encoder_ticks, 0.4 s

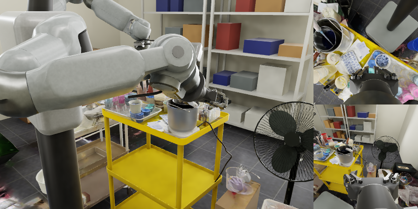R joints 42 -55 -64 124 54 -32 -52, 297 -447 274, 76 31 -57, 40 -92 3, 89. L joints 119 66 -75 -96 -32 4 56, 474 91 168, 2 -10 -99, -69 72 -8, 20. Camera -266 -900 536, 60 73 -34, 77 -63 0
2529,1426,1314,3463,2666,1684,1453,89,3406,2794,1190,957,1689,2092,2680,20

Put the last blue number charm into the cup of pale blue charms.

2529,1426,1314,3463,2666,1684,1453,89,3576,2946,1211,1134,1859,1920,2625,20
